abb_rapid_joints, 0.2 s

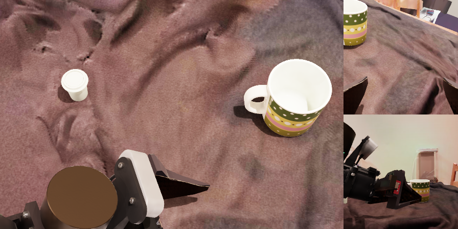R joints -50 103 23 57 11 -6, 229 -328 68, 42 -82 -39, -83 -52 21, 88. Camera 62 -317 630, 45 11 -88, 23 -97 0
MoveAbsJ [-50.3,102.6,23.0,57.1,10.9,-6.5], vmax, fine, tool0;
g_MoveTo 87.8;

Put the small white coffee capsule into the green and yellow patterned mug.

MoveAbsJ [-49.6,97.6,23.4,49.7,10.0,-7.0], vmax, fine, tool0;
